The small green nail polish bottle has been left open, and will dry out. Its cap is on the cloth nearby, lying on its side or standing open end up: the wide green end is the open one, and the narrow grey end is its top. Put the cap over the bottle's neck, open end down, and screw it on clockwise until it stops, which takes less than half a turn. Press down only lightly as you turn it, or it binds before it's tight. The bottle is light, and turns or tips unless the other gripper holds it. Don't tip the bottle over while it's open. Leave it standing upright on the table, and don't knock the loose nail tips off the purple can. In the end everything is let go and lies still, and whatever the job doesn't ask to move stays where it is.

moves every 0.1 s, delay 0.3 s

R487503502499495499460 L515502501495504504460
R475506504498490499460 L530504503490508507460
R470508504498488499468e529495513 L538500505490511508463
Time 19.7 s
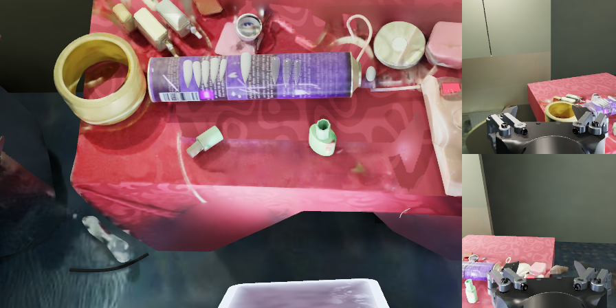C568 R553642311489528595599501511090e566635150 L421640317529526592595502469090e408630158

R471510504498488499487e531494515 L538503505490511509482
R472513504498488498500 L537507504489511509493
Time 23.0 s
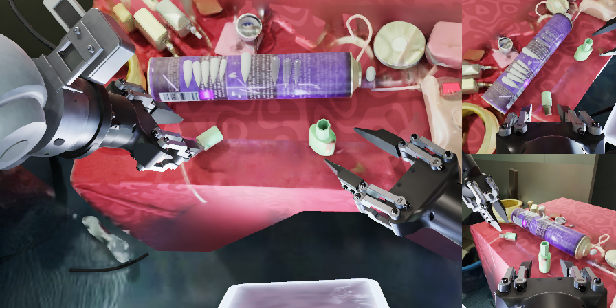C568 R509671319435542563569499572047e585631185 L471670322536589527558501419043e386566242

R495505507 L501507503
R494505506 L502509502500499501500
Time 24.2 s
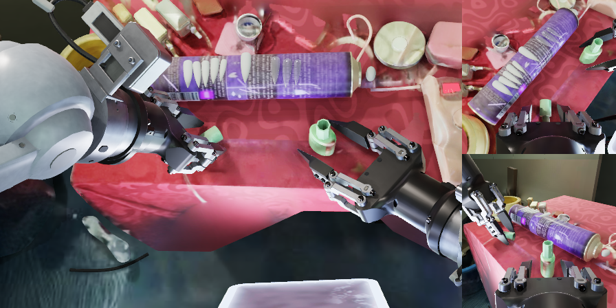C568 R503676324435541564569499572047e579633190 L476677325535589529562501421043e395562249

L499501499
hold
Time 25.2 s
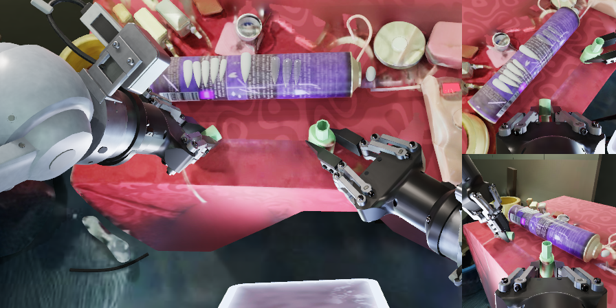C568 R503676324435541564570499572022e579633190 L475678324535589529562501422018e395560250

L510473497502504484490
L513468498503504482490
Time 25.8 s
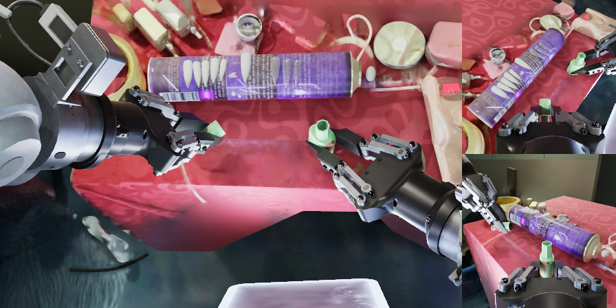C568 R503676324435541564570499572022e579633190 L479669322553580529557492418018e388558245

L503496499529538514490e503492503
L502497500529538514490e503495502
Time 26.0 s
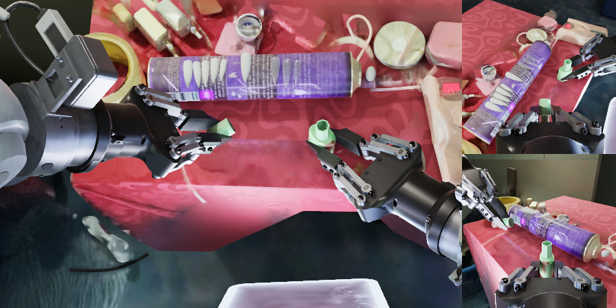C568 R503676324435541564570499572022e579633190 L481667322558576530541505409018e387557244

L504496500528537513490
L503497502529537513490
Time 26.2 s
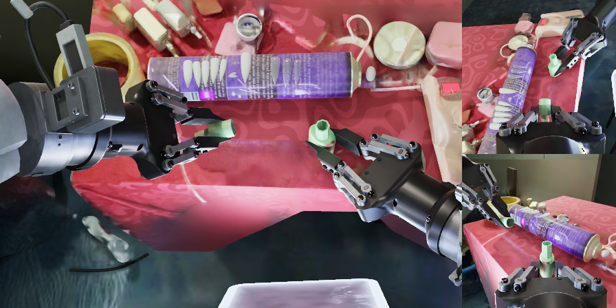C568 R503676324435541564570499572022e579633190 L481667322558576530512529405018e388555245

L502497501529538513490
L501498501529537514490
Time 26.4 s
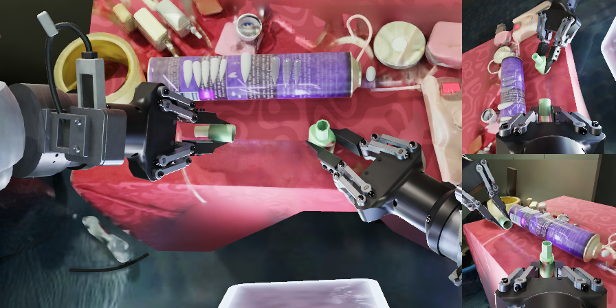C568 R503676324435541564570499572022e579633190 L481667321558576530481548414018e389554246

L501497502529537514490e503495502
L502496501529538514490e502497501
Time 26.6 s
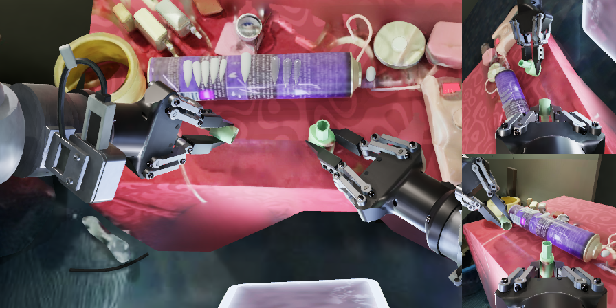C568 R503676324435541564570499572022e579633190 L481667321559575530454562436018e391551247

L502496502529537513490
L501497502529537513490
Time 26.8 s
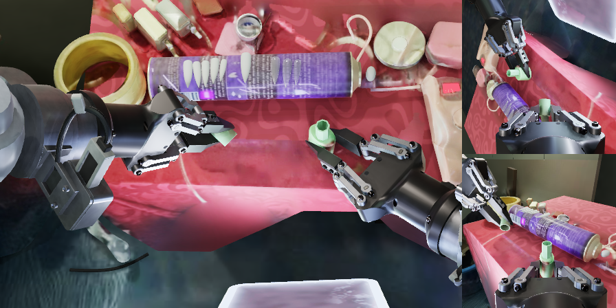C568 R503676324435541564570499572022e579633190 L481667321559575530432566467018e392549248

L501497502529537514490
L500497503529537514490
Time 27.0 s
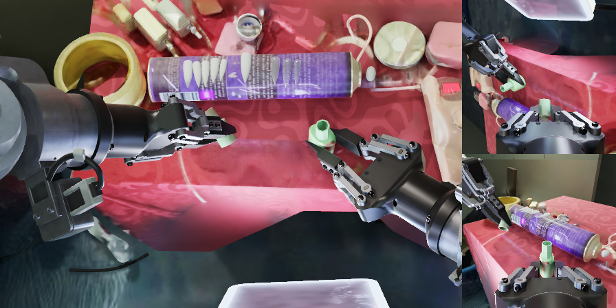C568 R503676324435541564570499572022e579633190 L481667322559575529421561503018e393549248

L501497502529537514490e509491504
L500498502529537514490e508492504
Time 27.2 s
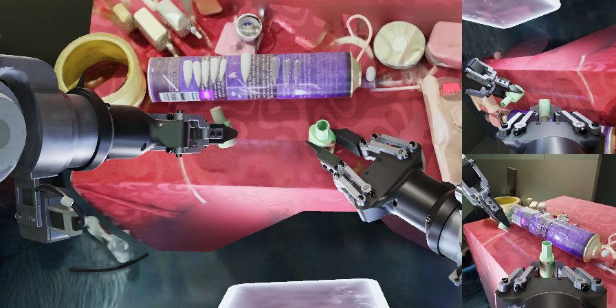C568 R503676324435541564570499572022e579633190 L481667322560575529421548538018e395547249

L502497502529537514490
L513489500519522500490
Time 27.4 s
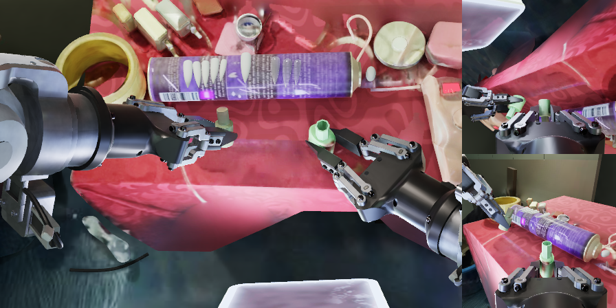C568 R503676324435541564570499572022e579633190 L481667322559575528432528568018e397544251

L524482496507508487490
L514491497501502491490
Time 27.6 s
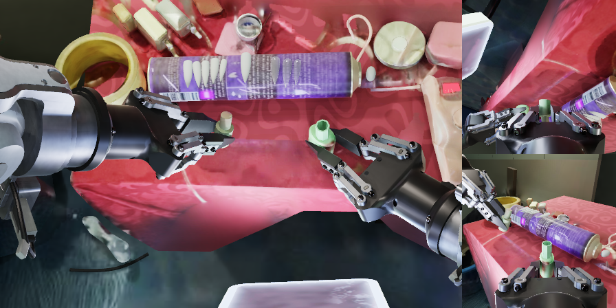C568 R503676324435541564570499572022e579633190 L481667322559576528453505588018e398543252

L516493499501501491490
L521489501503502488490
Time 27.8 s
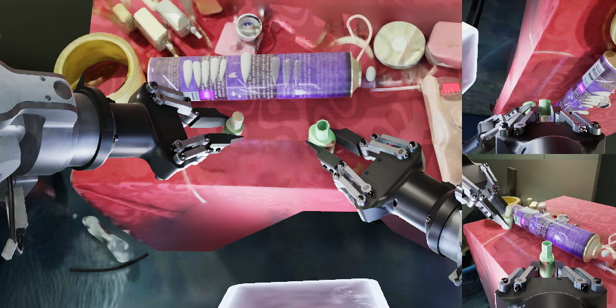C568 R503676324435541564570499572022e579633190 L485664321565571528465496593018e399542252

L520493498502502489490
L511495501501501494490
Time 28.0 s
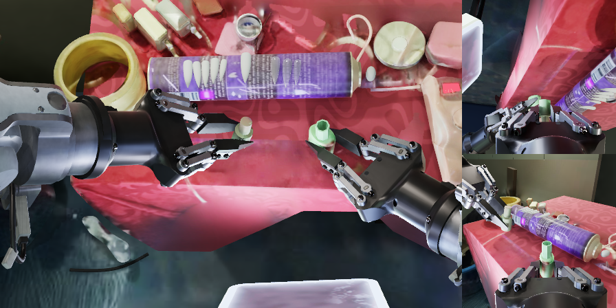C568 R503676324435541564570499572022e579633190 L488663320570566527466498594018e398545252

L510496504501500495490
L512496505502500494490
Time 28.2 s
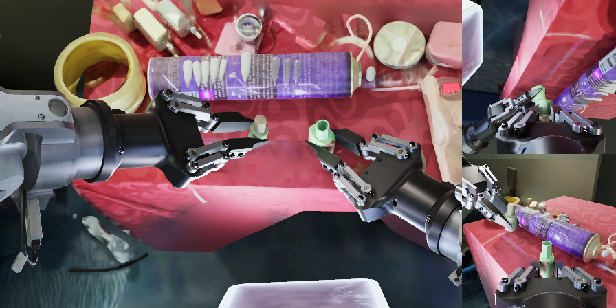C568 R503676324435541564570499572022e579633190 L492661319576559527468499595018e398548252

L513498503501501494490
L511498503501501495490
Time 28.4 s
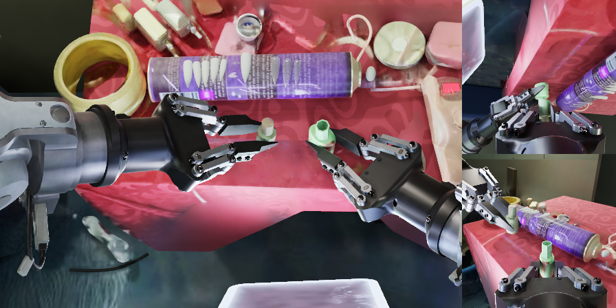C568 R503676324435541564570499572022e579633190 L494661319578556526468499595018e398550252

Re504498502 L509497505501500495490e498515498
Re504498502 L509497504501500495490e497515498
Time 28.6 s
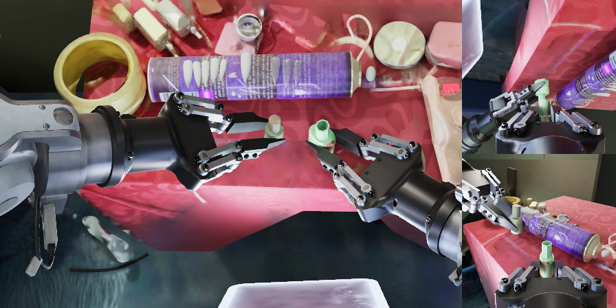C568 R503676324435541564570499572022e579633190 L496661319581553526469500595018e398552252

L508497505501500496490
L507497504501501497490
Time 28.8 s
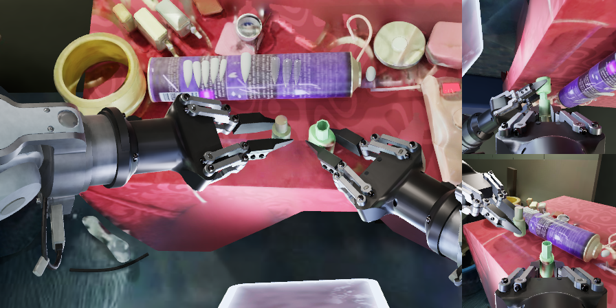C568 R503676324435541564570499572022e580633190 L498661319583550526470500595018e399555252

L506496504
L503497504e498505498
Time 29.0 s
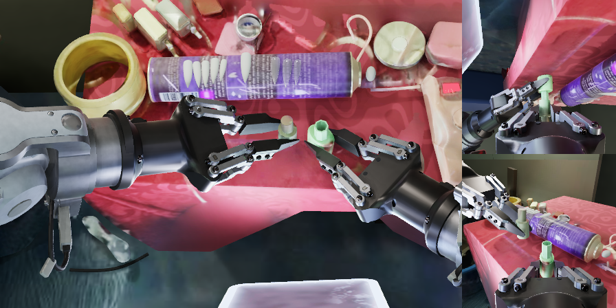C568 R502676324435541564570499572022e580632191 L499661319584548526470501596018e398558252

L502496504e497504498
L501496504
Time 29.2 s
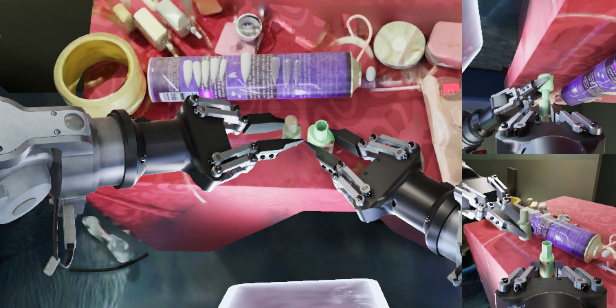C568 R503676324435541564570499572022e580632191 L500661319585546525471501596018e399559252

L501496504
L501496503
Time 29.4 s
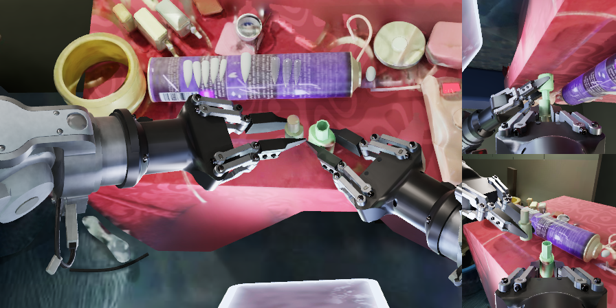C568 R503676324435541564570499572022e580632191 L501661319585546525472501596018e399560252

L501497503
L500498502
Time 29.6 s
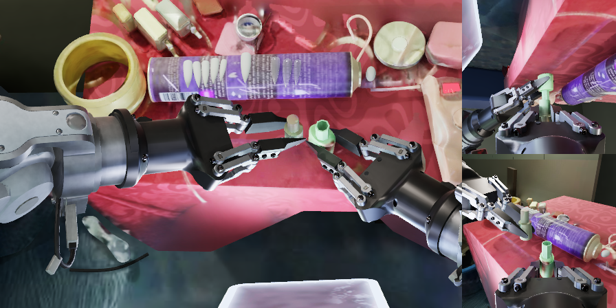C568 R503676324435541564570499572022e580632191 L501661319585546525472501596018e398560252

hold
hold
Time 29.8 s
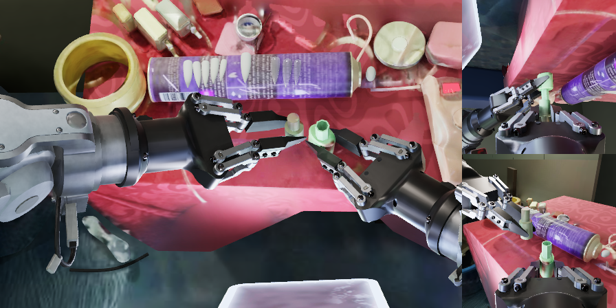C568 R503676324435541564570499572022e580632191 L501661320585546525471501596018e398560252

hold
hold
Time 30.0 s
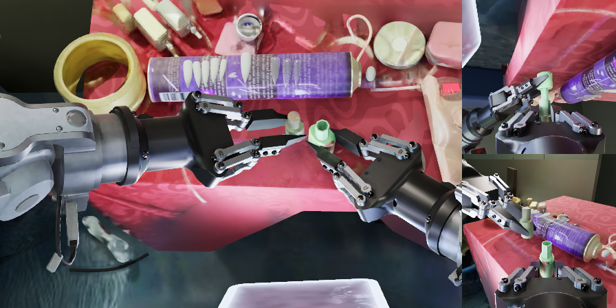C568 R503676324435541564570499572022e580632191 L501660320585546525471501596018e398560252

L503499501
L506499502
L506499502
L506499502
L506500502e500506499
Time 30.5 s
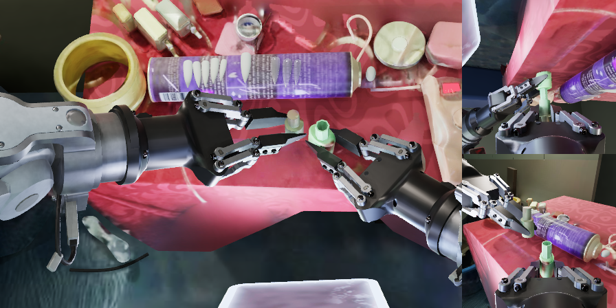C568 R503676324435541564570499572022e580632191 L501660320585546525471501596018e398560252

L506500500e498506498
L505500501
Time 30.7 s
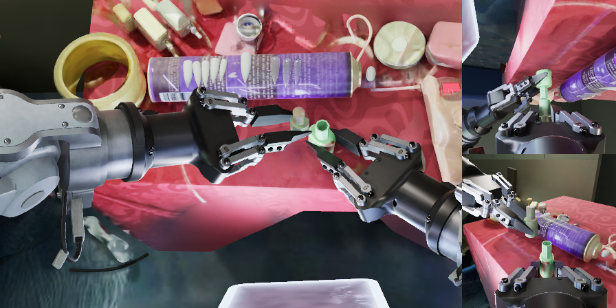C568 R503676324435541564570499572022e580632191 L502660321585546525471501596018e399560252

L506500501
L506500501
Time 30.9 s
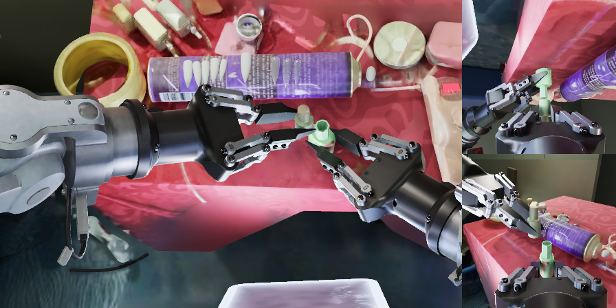C568 R503676324435541564570499572022e580632191 L504660321585546525471501596018e399561252

L506500500
L506501501
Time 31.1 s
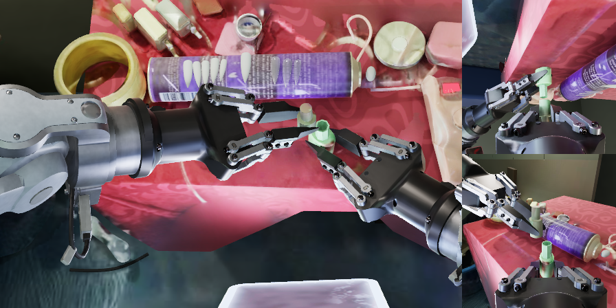C568 R503676324435541564570499572022e580632191 L504660322585546526471501596018e399561252

L506501501
L506502501
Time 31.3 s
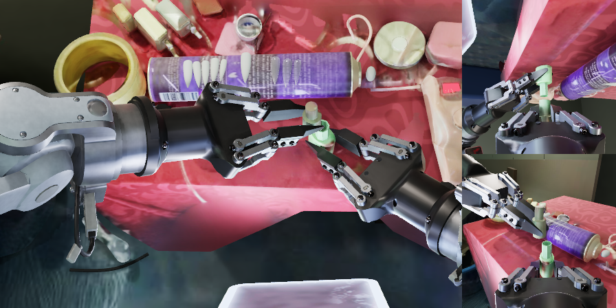C568 R503676324435541564570499572022e580632191 L505659322585546526471501596018e400562252

L506503501
L505505500e501508499
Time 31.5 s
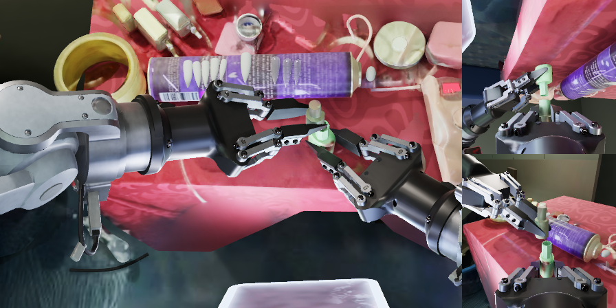C568 R503676324435541564570499572022e580632191 L507659322585546525471501596018e400562253

L502507500e500509498
L500508499
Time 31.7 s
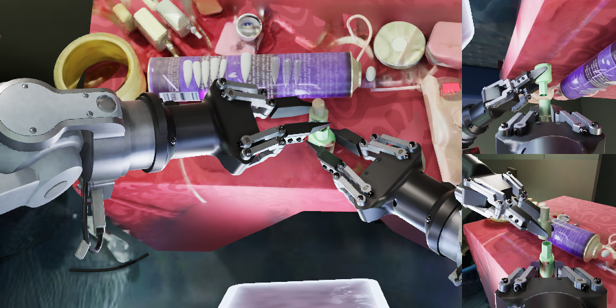C568 R503676324435541564570499572022e580632191 L507660323585546526471501596018e401562253

L500508499
L501507499
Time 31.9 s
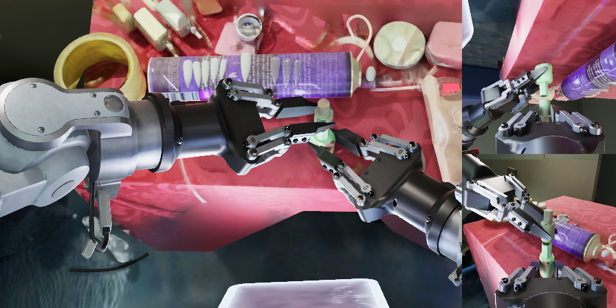C568 R503676324435541564570499572022e580632191 L508661323585546526471501596018e402564253

L500507500
L500507500
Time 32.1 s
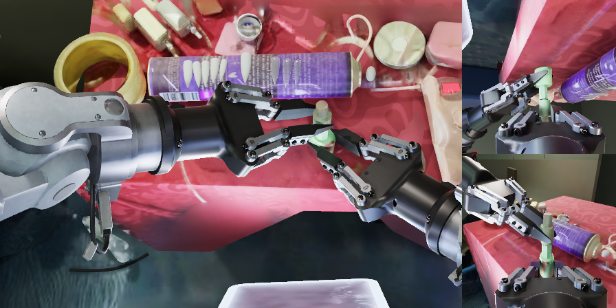C568 R503676324435541564570499572022e580632191 L508662323585546526471501596018e402565253

L500506500
L500505500
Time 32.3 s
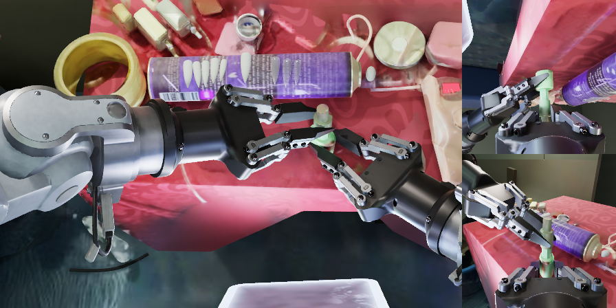C568 R503676324435541564570499572022e580632191 L508663323585546525471501596018e402566253

L500505500
L500504500
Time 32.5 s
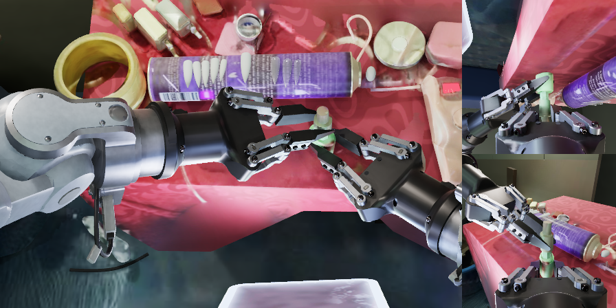C568 R503676324435541564570499572022e580632191 L508665323585546525471501596018e403567253

L500502500e498505498
Le498504498
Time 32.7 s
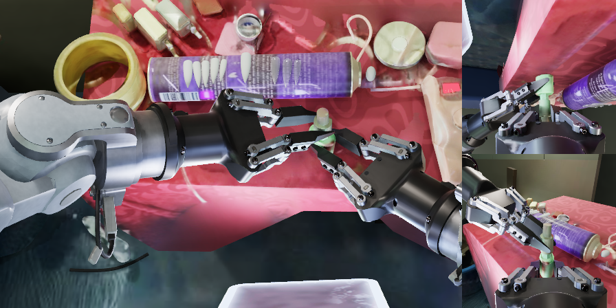C568 R503676324435541564570499572022e580632191 L508665323585546525471501596018e403567253

hold
hold
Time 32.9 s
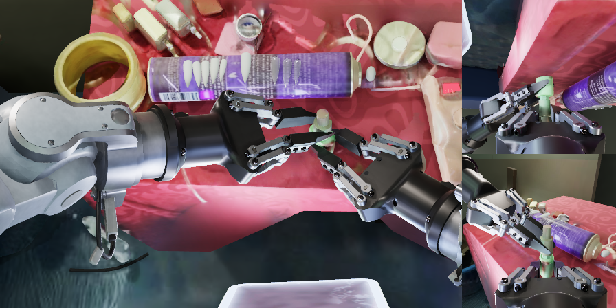C568 R503676324435541564570499572022e580632191 L508666323585546525471501596018e403568253

hold
L500500500500500500524
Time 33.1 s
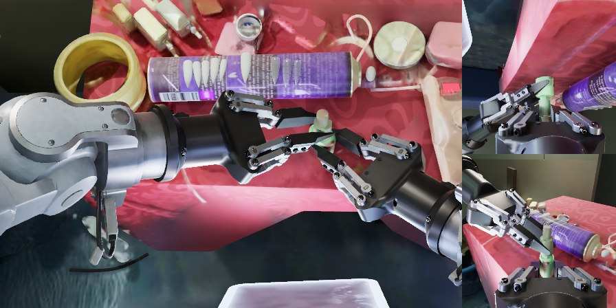C568 R503676324435541564570499572022e580632191 L508666323585546525471501596018e403569253

L500500500500500500524
L500500500500500500520
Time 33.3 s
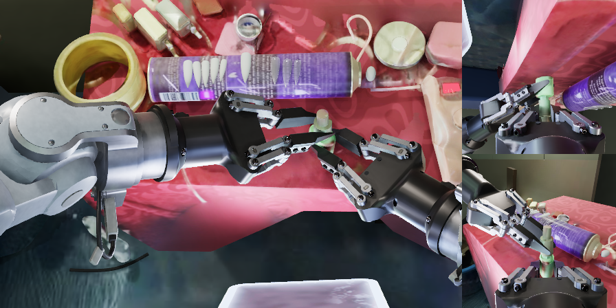C568 R503676324435541564570499572021e580632191 L508666323585546525471501596018e403569253

L500501499500500500506
L500501499
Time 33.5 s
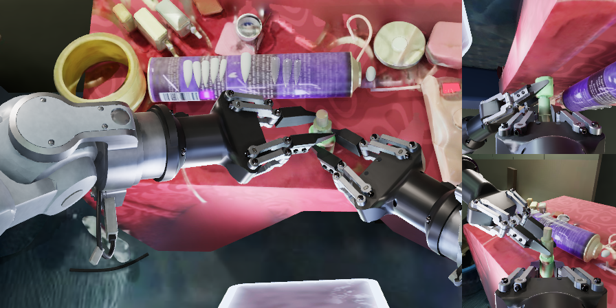C568 R503676324435541564570499572021e580632191 L508666323585546525471501596028e403569253

hold
hold
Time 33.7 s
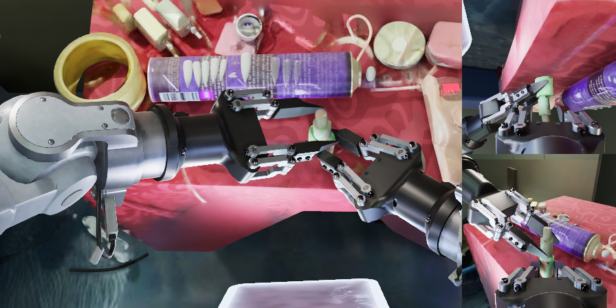C568 R503676324435541564570499572021e580632191 L508666323585546525471501596041e403569253

L500500500497493501500
L500500501493485502500
L503498496491484501500
L505497494491485501500
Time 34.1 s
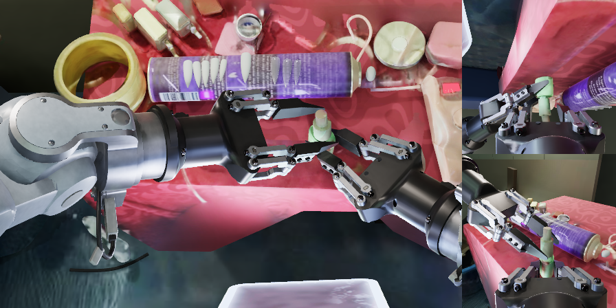C568 R503676324435541564570499572021e580632191 L508667323584546527469501595041e402568252

L503498495491484501500
L504497496492484501500
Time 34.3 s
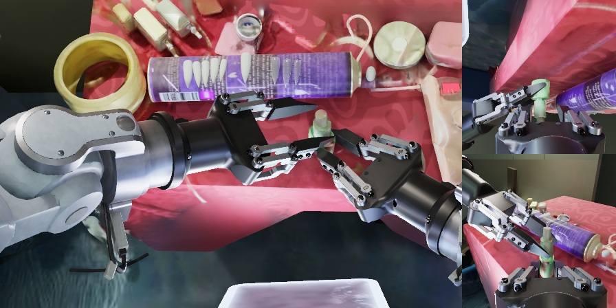C568 R503676324435541564570499572021e580632191 L507667324580549535457506590041e400567252

L504498496491485502500
L504497496491485502500
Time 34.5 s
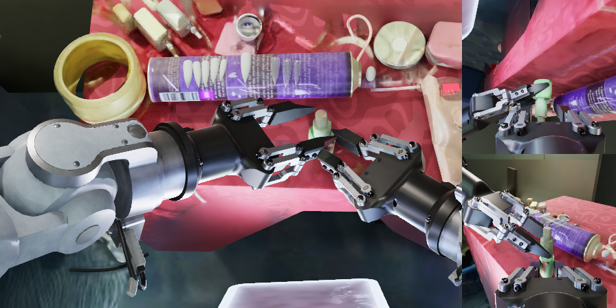C568 R503676324435541564570499572021e580632191 L507667324574553541446511583041e399566251

L504496497492484501500
L505498495492485501500
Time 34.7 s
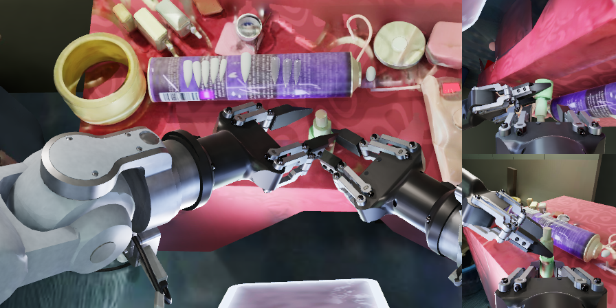C568 R503676324435541564570499572021e580632191 L506667324568557547436515575041e398565251

L505499495491485502500
L505499496491484502500e507508503
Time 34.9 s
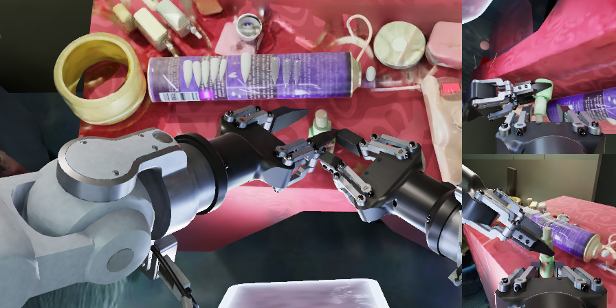C568 R503676324435541564570499572021e580632191 L506667325561561552426518565041e398565251

L506498496492485501500e509510503
L505499496491485501500
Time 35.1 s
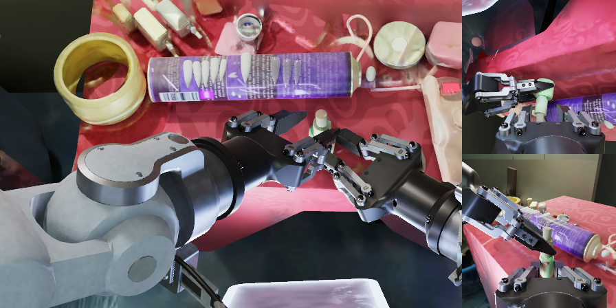C568 R503676324435541564570499572021e580632191 L506667324553565555419521555041e399565251

L504499497491484502500
L505497498492484502500
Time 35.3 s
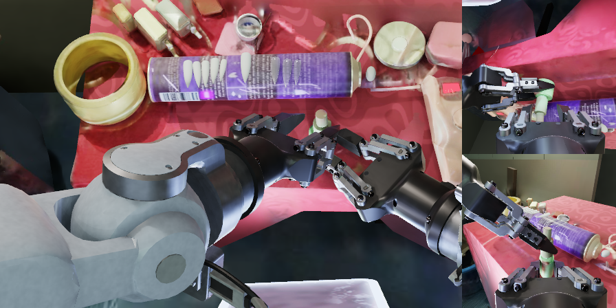C568 R503676324435541564570499572021e580632191 L506667324545569557412522543041e401566252

L505498498492484501500
L503499500492484501500
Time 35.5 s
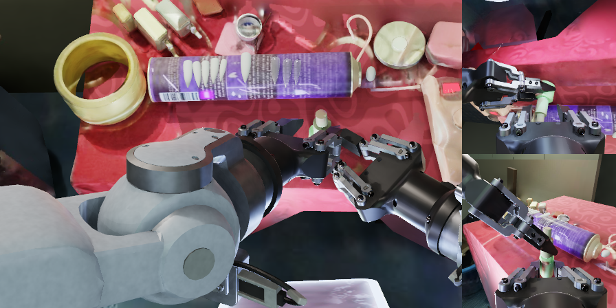C568 R503676324435541564570499572021e580632191 L505667324537574557407523530041e403568253

L502499500492484502500
L502499500492484502500
